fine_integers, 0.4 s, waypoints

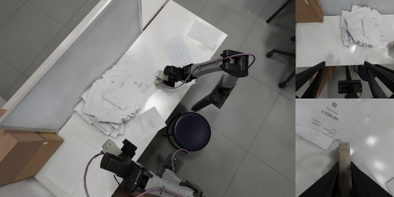R 340 -128 44, 46 25 -85, 47 -88 0, 22. L 278 348 321, 49 -3 -87, -3 -100 1, 90. Camera 204 217 1166, 13 -17 -98, -80 -60 0
34048,-12791,4414,-28112,-6981,-7999,2226,27766,34790,32135,30222,-433,7833,8960

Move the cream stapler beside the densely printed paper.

41373,-15686,5839,-29457,-2315,-9201,1198,27763,34787,32137,30221,-434,7833,8960
